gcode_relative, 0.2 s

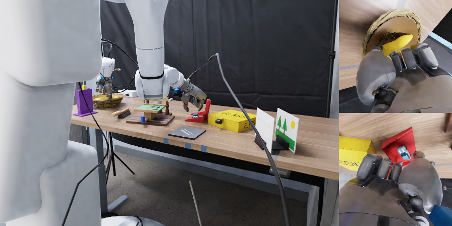R 614 -90 48, 25 18 -95, -61 79 -1, 46, tips -49 -139 237, -48 -193 237, -20 -146 137, 1 -147 132, 19 -153 122. L 608 481 49, 1 6 -100, 46 89 6, 30, tips -34 151 232, -35 191 234, -8 146 136, 12 148 131, 31 154 121. Camera -554 -615 336, 85 48 -23, 50 -87 1

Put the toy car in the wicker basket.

T1 G91 G1 X0.0 Y0.0 Z0.0 A0.0 B0.0 C0.0 S45.3
T2 G91 G1 X0.2 Y0.2 Z-4.6 A0.0 B0.1 C0.2 S0.0
